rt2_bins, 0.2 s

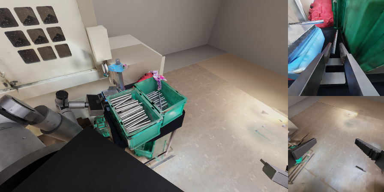R 665 -388 -30, 76 2 -65, 0 -100 -4, 92. L 526 526 27, 79 -46 -41, -50 -86 0, 18. Base. Head 33 42. Camera 132 30 644, 62 40 -67, 54 -84 0

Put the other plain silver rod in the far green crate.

0 128 128 128 128 128 128 0 134 128 124 127 129 114 205 128 128 128 128 128
